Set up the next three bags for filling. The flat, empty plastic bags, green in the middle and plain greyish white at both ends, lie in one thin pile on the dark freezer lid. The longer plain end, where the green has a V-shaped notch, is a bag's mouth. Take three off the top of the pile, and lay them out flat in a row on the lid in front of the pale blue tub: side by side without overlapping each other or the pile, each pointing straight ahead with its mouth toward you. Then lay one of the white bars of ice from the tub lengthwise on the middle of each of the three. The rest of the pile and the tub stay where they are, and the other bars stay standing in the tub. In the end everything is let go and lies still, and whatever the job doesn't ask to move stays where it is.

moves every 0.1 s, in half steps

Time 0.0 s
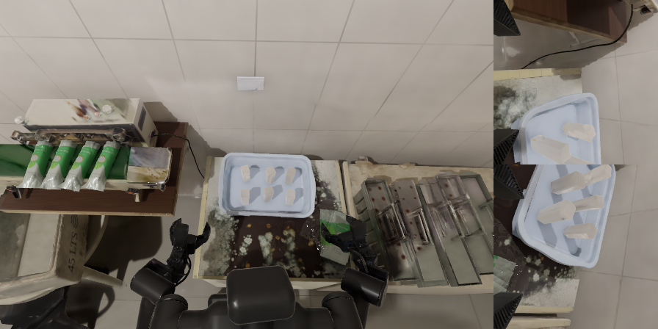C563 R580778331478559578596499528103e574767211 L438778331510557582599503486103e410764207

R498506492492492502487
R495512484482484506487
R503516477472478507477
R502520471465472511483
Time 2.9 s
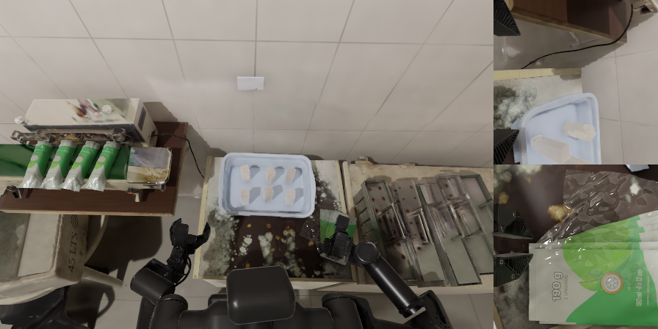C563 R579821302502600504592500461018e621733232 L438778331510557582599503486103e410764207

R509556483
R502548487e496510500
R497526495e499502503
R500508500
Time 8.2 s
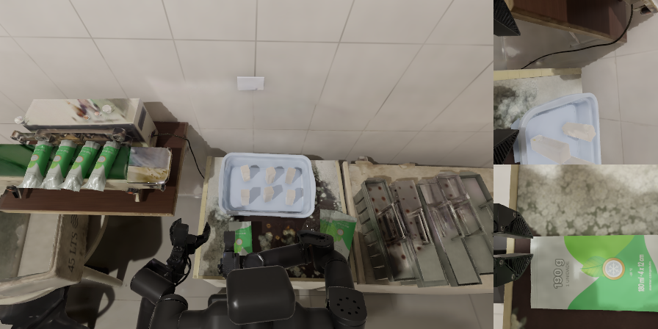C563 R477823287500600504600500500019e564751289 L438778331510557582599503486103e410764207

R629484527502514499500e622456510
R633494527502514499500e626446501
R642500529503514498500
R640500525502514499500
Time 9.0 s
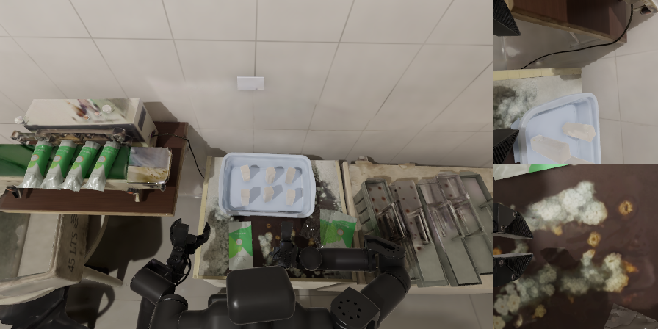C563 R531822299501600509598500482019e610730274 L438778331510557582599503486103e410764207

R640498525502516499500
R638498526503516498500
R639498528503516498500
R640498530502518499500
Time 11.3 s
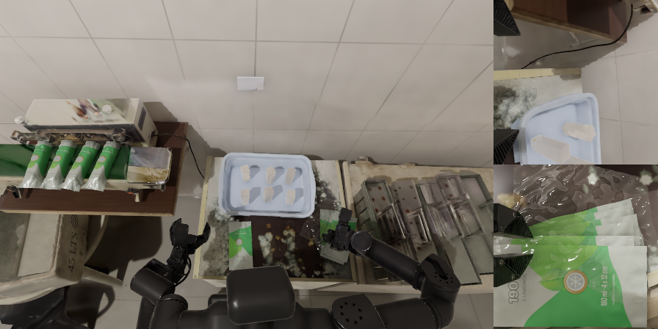C563 R587828317505599513592500461019e626712255 L438778331510557582599503486103e410764207

R504510500
R503502498500500500481
R502502499500500500481
R503502498500500500488
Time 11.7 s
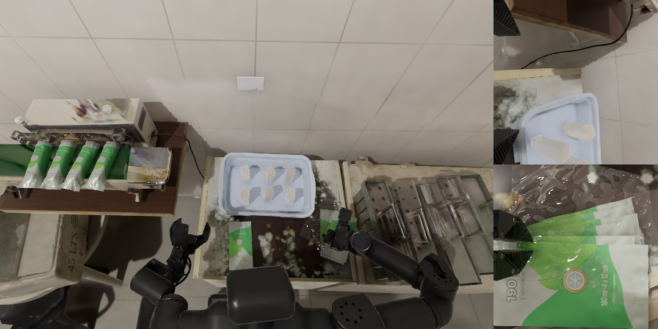C563 R587829317505599513592500461009e626712255 L438778331510557582599503486103e410764207

R503502498499500498492
R503502498499500498492
R500500500500500500492
hold
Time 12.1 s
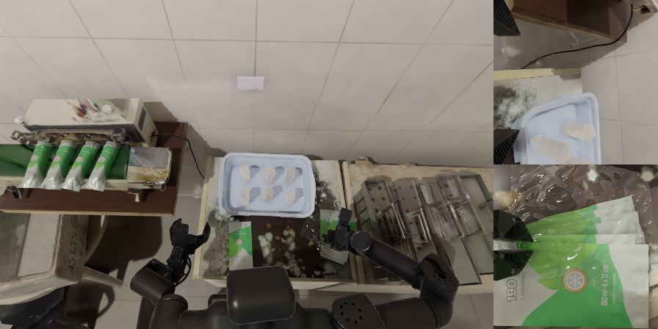C563 R588829317506599513592500461009e626712255 L438778331510557582599503486103e410764207

hold
hold
hold
hold
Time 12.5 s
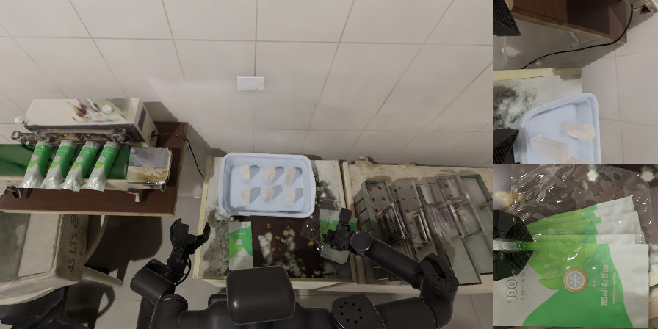C563 R588829317505599513592500461009e626712255 L438778331510557582599503486103e410764207

hold
R495488491
R493476483
R468478461500498500492
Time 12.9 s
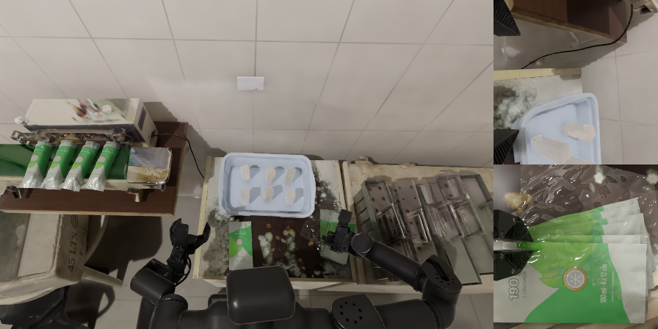C563 R586826314506599512592499462009e626711253 L438778331510557582599503486103e410764207

R446486443502496499492
R418500439499484503492
R404506447498474501492
R392506461498472501492
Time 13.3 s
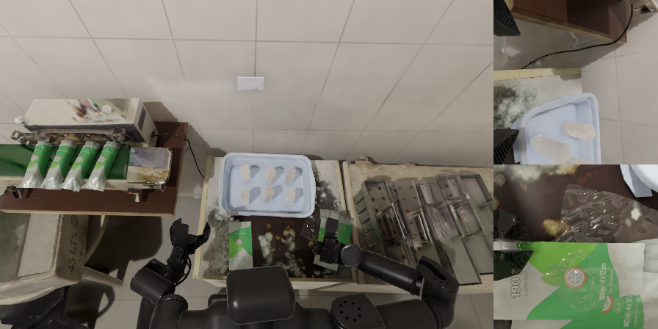C563 R570826304505599514596499473009e625713254 L438778331510557582599503486103e410764207

R386508462498474504492
R384508475499478503492
R380508480498480501492
R373508488498484501492e446580554
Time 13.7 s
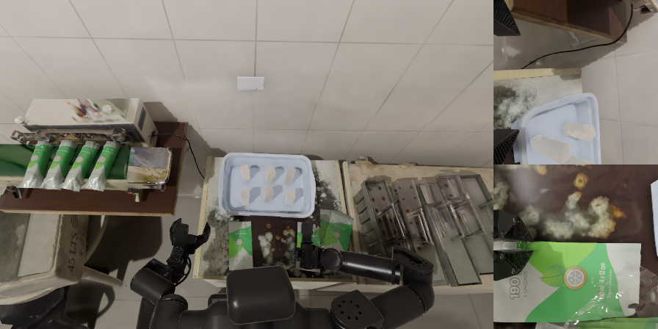C563 R548827300503599514599499488009e618724265 L438778331510557582599503486103e410764207

R371508497501486502492e435586552
R369510498500488504492
R370510499499488503492
R374508502500488500492
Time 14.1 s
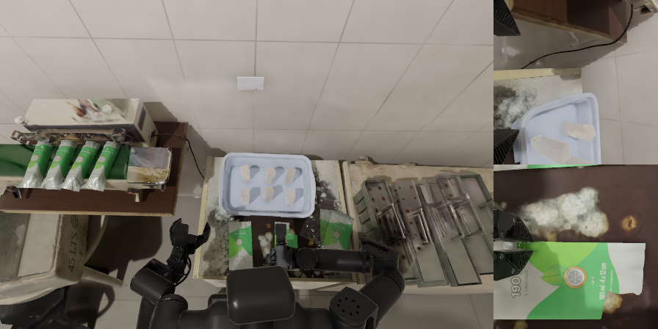C563 R522829300501599514600499497009e603739276 L438778331510557582599503486103e410764207

R372508503500488500492
R396514500499494503492
R421520500
R464514498500500500514
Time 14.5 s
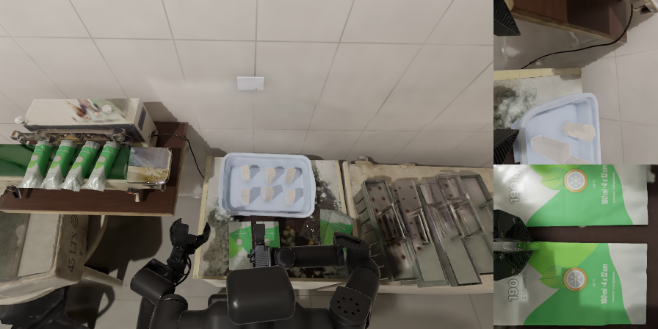C563 R503832300500599514600500501009e588747283 L438778331510557582599503486103e410764207

R487504498500498500511
R503500501499500498509
hold
Re497486515
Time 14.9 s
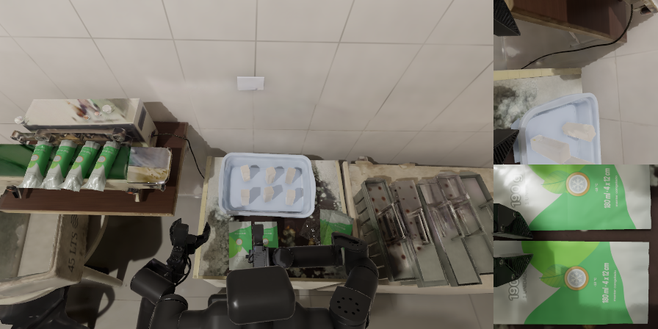C563 R503832300500599513600500501019e587747283 L438778331510557582599503486103e410764207

Re497486515
hold
hold
hold
hold
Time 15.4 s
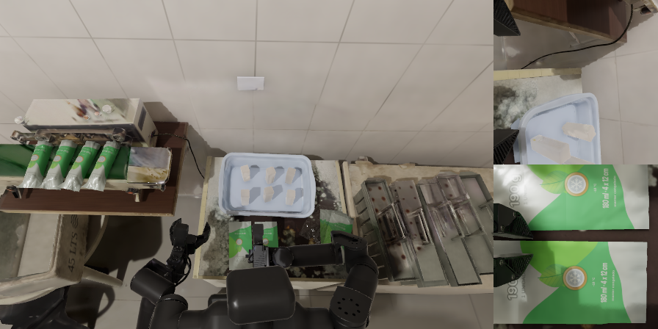C563 R503832300500599514600500501019e586746285 L438778331510557582599503486103e410764207

hold
hold
hold
hold
R500476500
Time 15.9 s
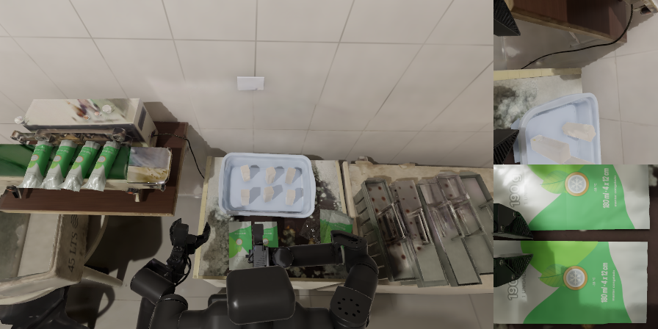C563 R503831300500599513600500501019e587745285 L438778331510557582599503486103e410764207

R502452499
R542448508501506502500
R580456514503512501500
R614478517502516499500
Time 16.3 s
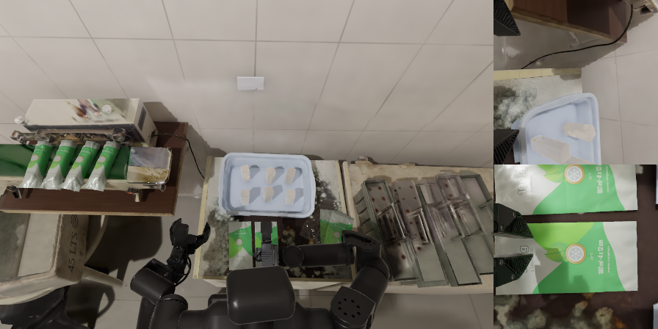C563 R513823300500599514600500496019e597739282 L438778331510557582599503486103e410764207

R622492515500518500500e595442452
R631498514501520497500e590438443
R630498512501518497500
R632500511499516498500
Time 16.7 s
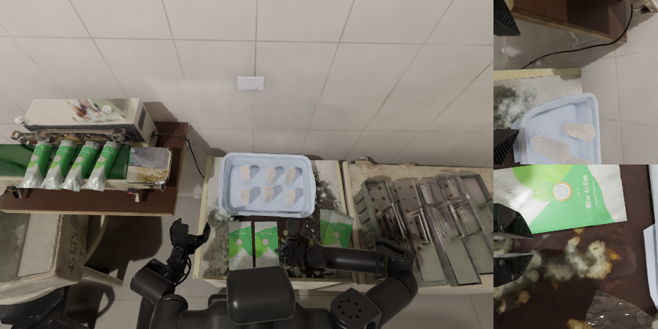C563 R537822303501599513599501484019e614728271 L438778331510557582599503486103e410764207

R633500513501518497500
R634498515501520497500
R632498511501518497500
R632498516501518497500
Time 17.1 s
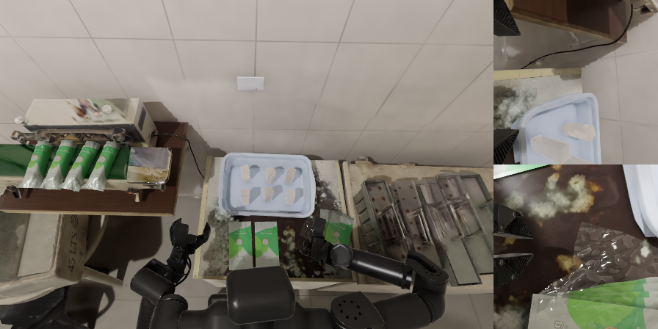C563 R562822305503599513596501473019e624716257 L438778331510557582599503486103e410764207

R626500514501518497500
R603498514501514497500
R577498509501512497500
R541498506502506499500
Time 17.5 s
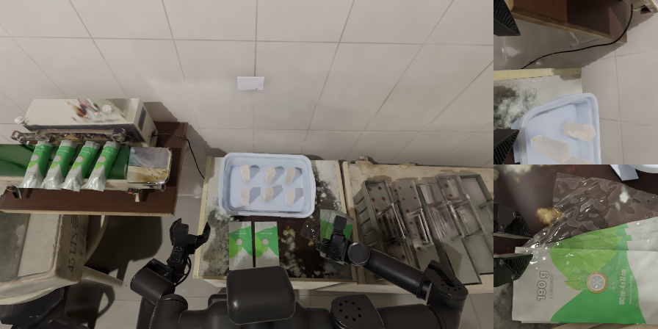C563 R580822306505599513593500464019e627709249 L438778331510557582599503486103e410764207

R517498502
R505498501
R505498501
R504498502
R504498502
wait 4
R506510515
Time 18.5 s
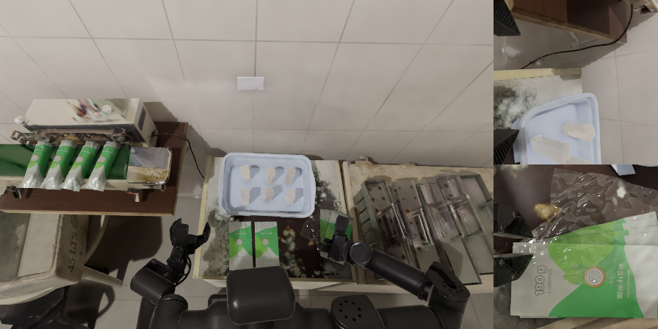C563 R581822307505599513593500464019e627709249 L438778331510557582599503486103e410764207

R512518528500502500500
R510526533
R506528531500504500500
R503528521
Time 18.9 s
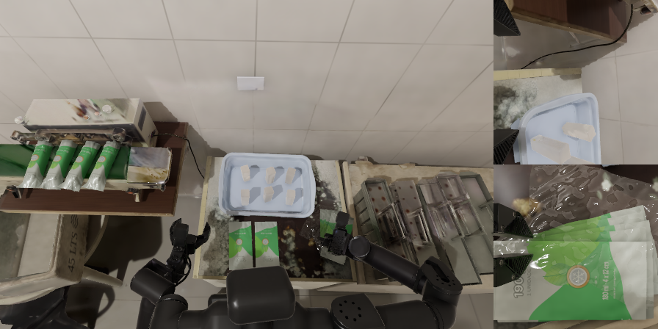C563 R584827313506599513592500462019e626711253 L438778331510557582599503486103e410764207

R502526511
R500516500
R498508497
R498504497498500501481
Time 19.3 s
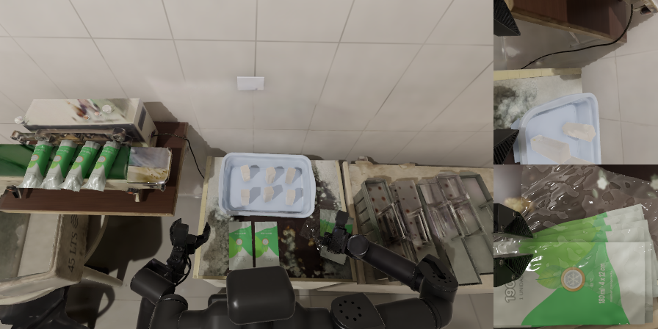C563 R584829315506599513592500462016e626713254 L438778331510557582599503486103e410764207

R498504497498500501481
R498504497498500501488
R495502496500500500492
R496502498500500500492
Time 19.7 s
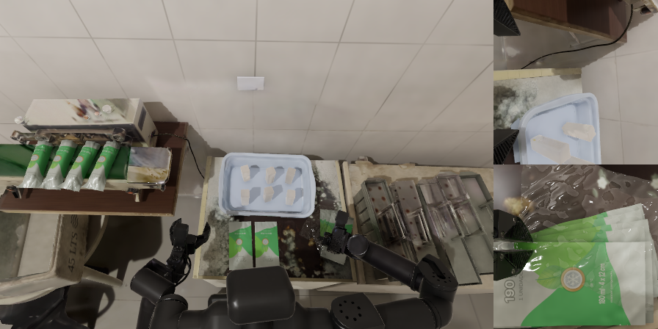C563 R584829314505599513592500462009e625713254 L438778331510557582599503486103e410764207

R498502497500498500492
hold
hold
hold
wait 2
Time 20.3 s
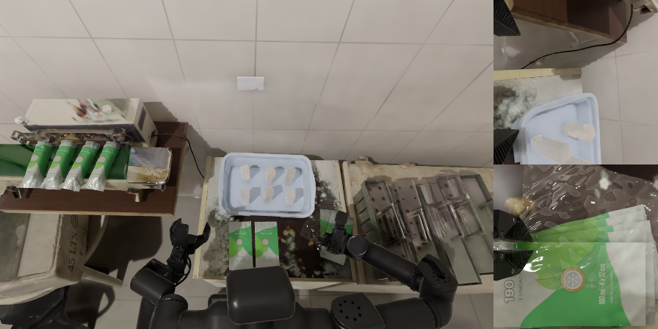C563 R584830314505599513593500462009e626713254 L438778331510557582599503486103e410764207

R495488491
R492474482
R468478461500496500492
R443488445500494500492
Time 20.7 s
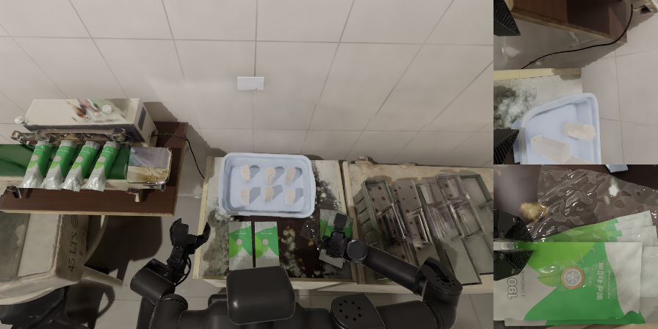C563 R580826309506599514593500464009e626712252 L438778331510557582599503486103e410764207

R412500440498482501492
R398506453498472501492
R384508468499468503492
R381510474499468503492
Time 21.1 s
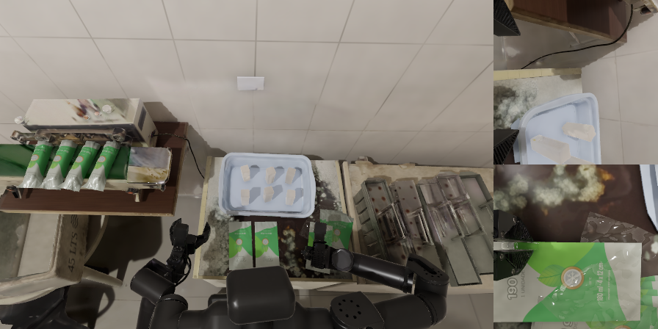C563 R560827301503599514598499482009e623719258 L438778331510557582599503486103e410764207

R376514486498468501492
R373516497498468501492e445578560
R394520504499478503492e447572545
R417524504499488503492
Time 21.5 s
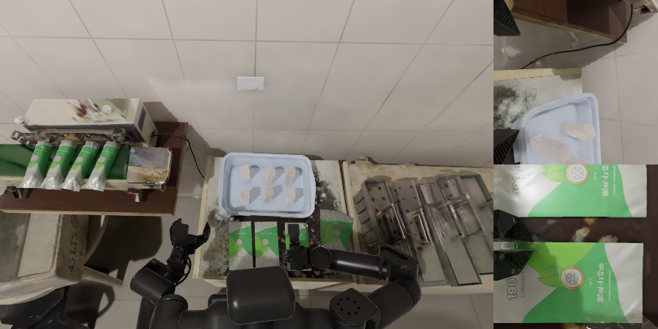C563 R538831300500599513600500500009e614731268 L438778331510557582599503486103e410764207

R459516501500494500514
R485504502501498502512
R503500501500502500509
hold
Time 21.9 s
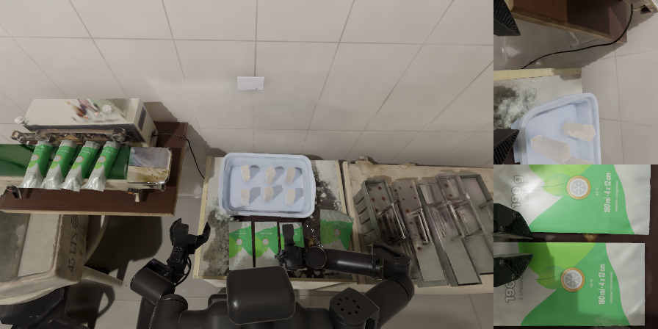C563 R534832300500599514600500502019e611734270 L438778331510557582599503486103e410764207

hold
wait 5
R499478514504496502500
R499458531507494505500
R498432561520494507500
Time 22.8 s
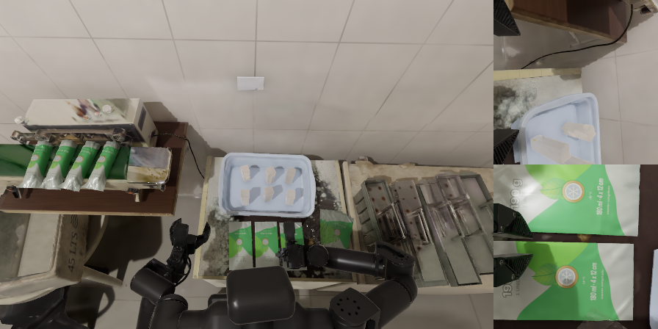C563 R534827304497598517600502504019e613731270 L438778331510557582599503486103e410764207

R501416578530494508500
R506428582542498505514
R512446581549506501514
R512462560547510501521
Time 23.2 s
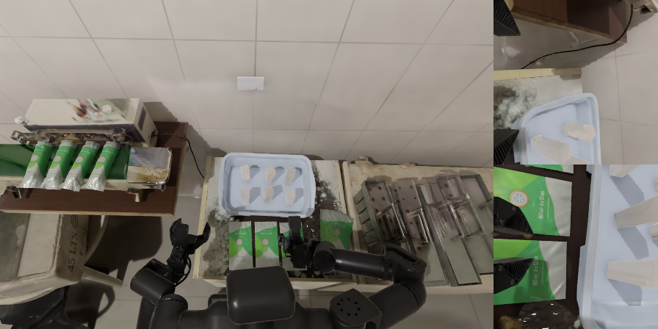C563 R536812322496587548600503503031e617728266 L438778331510557582599503486103e410764207

R512470553546510499515
R511474551547510498520e494536474
R511476554547510498514e487544478
R511478551545510497519
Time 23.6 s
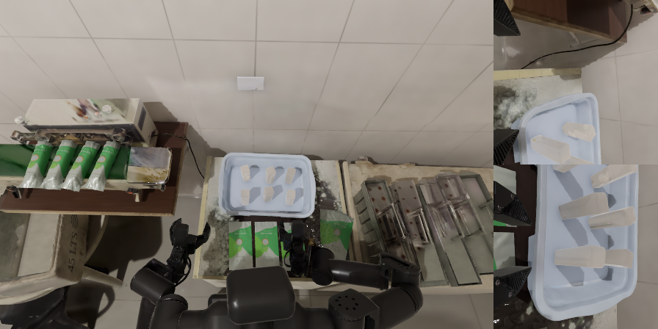C563 R539804335502564577600501497053e615734262 L438778331510557582599503486103e410764207

R513476555546510496514
R512478556545510494519
R511482554544512493513
R506484543535508496513e467550491
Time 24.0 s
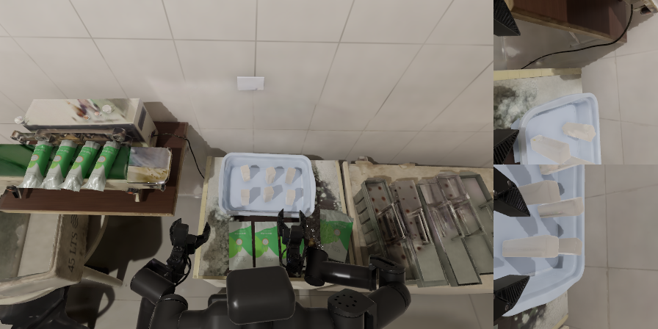C563 R542798348510534594599500489073e609742262 L438778331510557582599503486103e410764207

R505490532526506497508e473540486
R506498515513504499505
R499504503
hold
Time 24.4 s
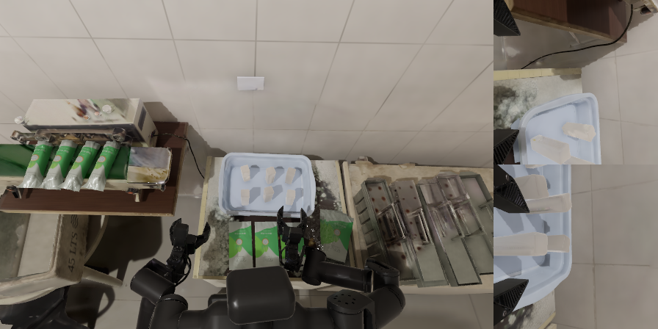C563 R543797350512526596599500487079e606747261 L438778331510557582599503486103e410764207

hold
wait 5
R501514518
R502528536
R507542552499504498494
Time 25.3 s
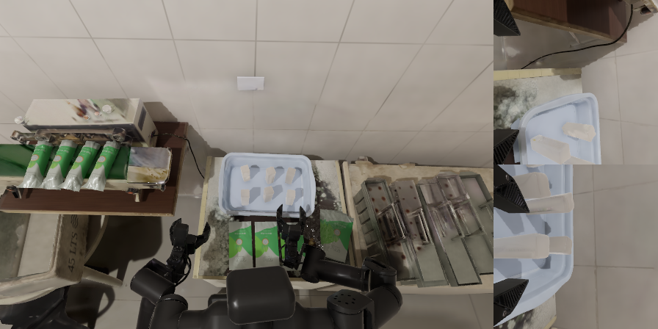C563 R543801355512526596599500488079e604749262 L438778331510557582599503486103e410764207

R507548560500504500494
R507542563500502500490e465530507
R510534561500502500493e466526506
R513526550500504500492
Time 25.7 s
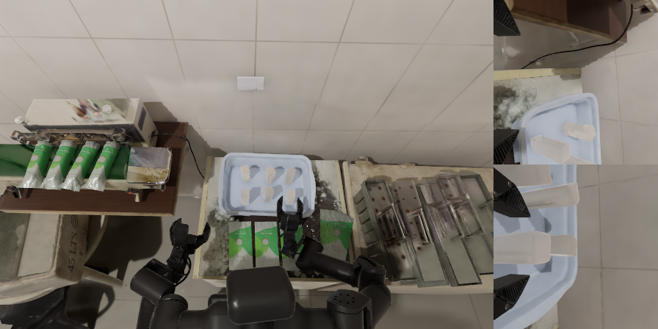C563 R544809367513526596599500487069e598754264 L438778331510557582599503486103e410764207

R510518545500502500494
R504506528500500500460
R504498511502502499460
R502498503500500500460
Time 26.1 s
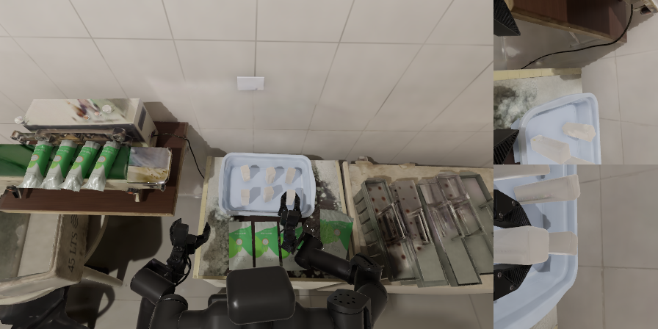C563 R545811371514526596599500486039e595755265 L438778331510557582599503486103e410764207

R501500502500500500461
R501500502500500500462
R503500501500500500462
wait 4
R500472500491500501490
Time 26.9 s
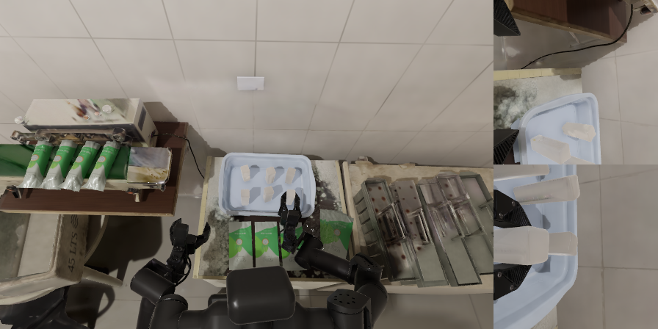C563 R545811371513528595599500486039e597753266 L438778331510557582599503486103e410764207

R500444500485500502490
R497394502477500504490
R495364503471500505490
R491364489465494507490e556418513
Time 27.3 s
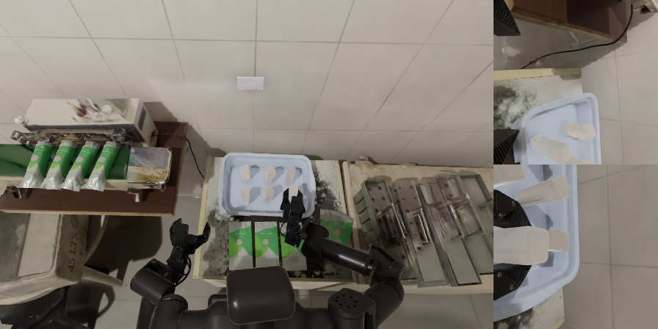C563 R545795369513550586599499485039e607741269 L438778331510557582599503486103e410764207

R495392468456492507490e545424511
R500446444451492508490
R501482434453490507490
R505518421449490504490
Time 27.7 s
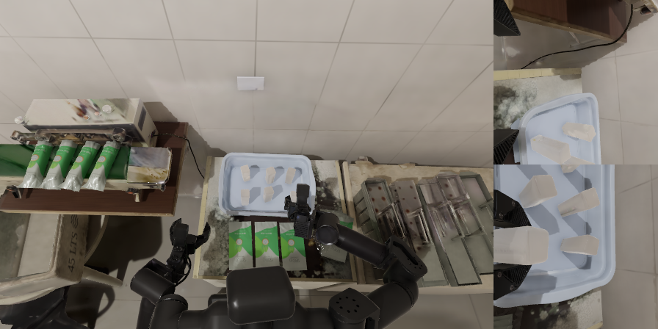C563 R545789354505580560600500492039e614729270 L438778331510557582599503486103e410764207

R507524420451490503490
R508528422450490501490
R509532421447490501490
R507546424447492501490
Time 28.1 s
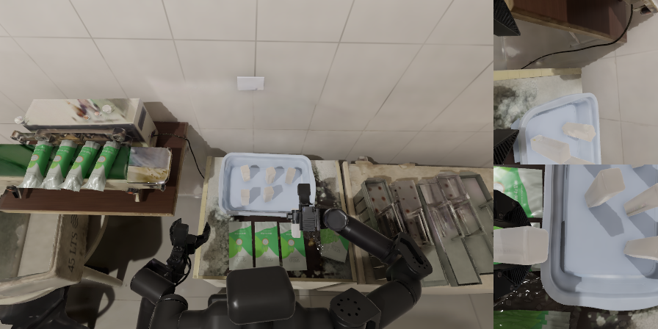C563 R546797336500597524600500499039e614726273 L438778331510557582599503486103e410764207

R502562425446492499490
R502594436448494498490
R500618449451496499490
R499620459458498499490
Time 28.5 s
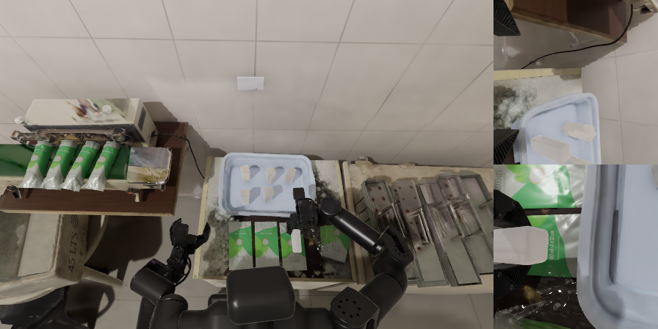C563 R547816323500599488600500503039e606731280 L438778331510557582599503486103e410764207

R499610470467500499490e438528545
R499578482482500497490e458514531
R503550494494498497490
R497522499498498501521
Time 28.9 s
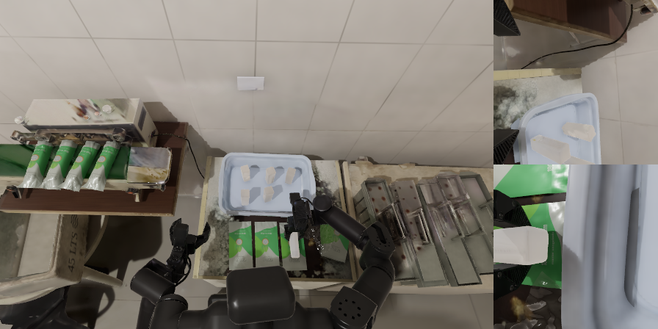C563 R547830320501597477600500503039e598735285 L438778331510557582599503486103e410764207

R499508498500500500521
R496502498500500500519
R498502497500498500509
R498502497
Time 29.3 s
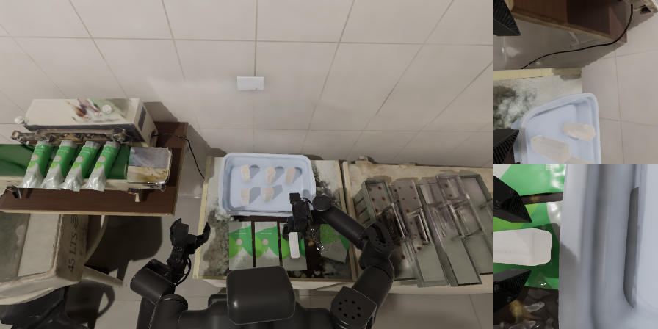C563 R547831320501597477600500503058e598735285 L438778331510557582599503486103e410764207

R498502497
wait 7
R500474500508500502500
R501446502516498504500
R503414510532494507500
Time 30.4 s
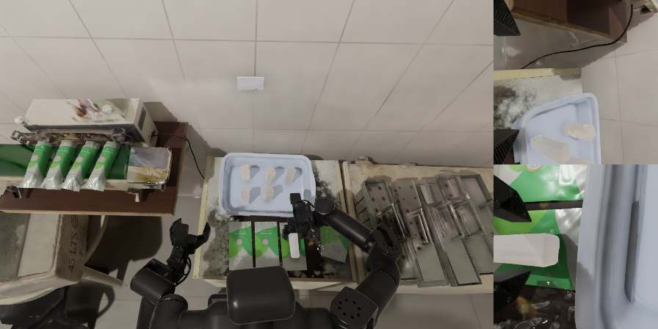C563 R546824320499599486600502505059e603732281 L438778331510557582599503486103e410764207

R496394514543492510500
R485414525550490510500
R476446539553488508500
R469468539552488507506
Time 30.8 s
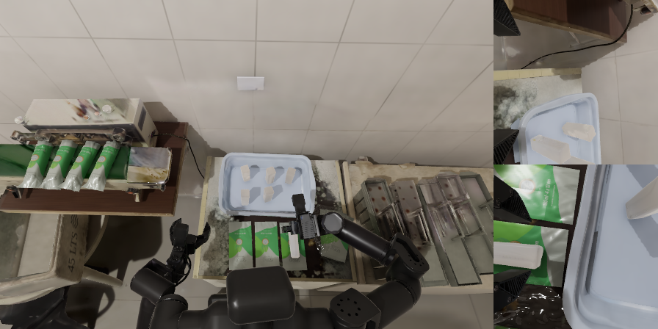C563 R542809328493597523599504514060e615726271 L438778331510557582599503486103e410764207

R469476541552490507506
R467480538551490508508
R468482537549492509505
R469486534548492511506
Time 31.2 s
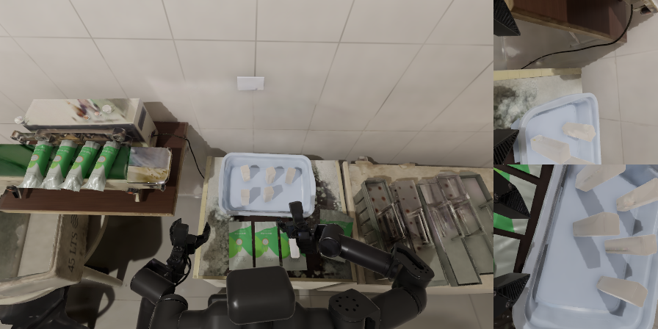C563 R535803340485579559597502523068e617728264 L438778331510557582599503486103e410764207

R470490531548490511505
R471492530547492510506
R472494532546492512500
R471496533546492515506
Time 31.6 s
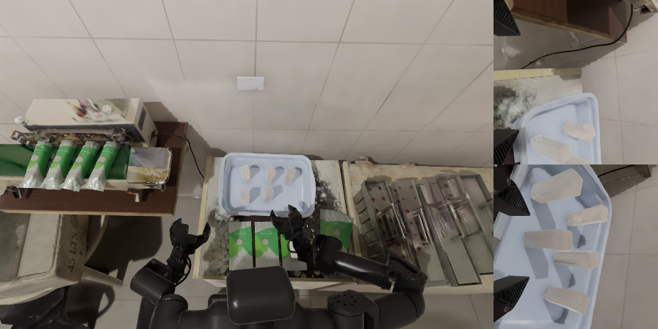C563 R528798349474549583595500530074e616734259 L438778331510557582599503486103e410764207

R473500534543492514500e472562475
R478502526534494510500e470556480
R490504522525498511500
R496502514513500506500
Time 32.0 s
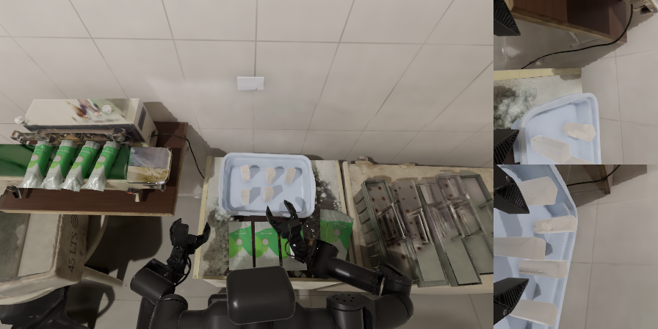C563 R524797355466527590594500535077e611744256 L438778331510557582599503486103e410764207

R505506504
hold
hold
R504498502
R504498502
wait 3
R494514517
R489528532
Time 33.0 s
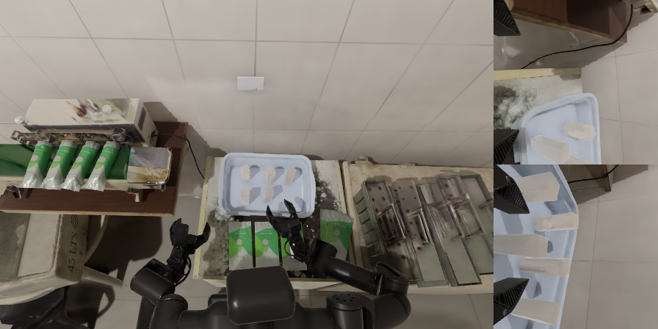C563 R523799357467526591594500534077e609746257 L438778331510557582599503486103e410764207

R478540550500502500495
R478548561500504500495
R476542562500504500492
R478534561500502500494
